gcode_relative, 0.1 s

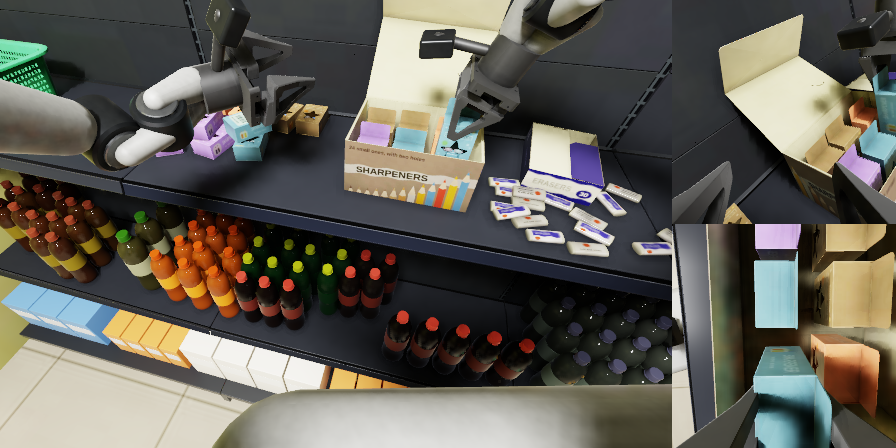R 516 -130 122, 13 31 -94, 95 -30 4, 28. L 542 107 200, 53 -85 0, -79 -49 -36, 63. Base. Camera 67 58 387, 69 -1 -73, -1 -100 0

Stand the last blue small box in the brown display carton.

T1 G91 G1 X-2.5 Y-1.9 Z-14.5 A0.0 B0.9 C-0.2 S25.4
T2 G91 G1 X0.0 Y0.0 Z0.0 A0.0 B0.0 C0.0 S63.5
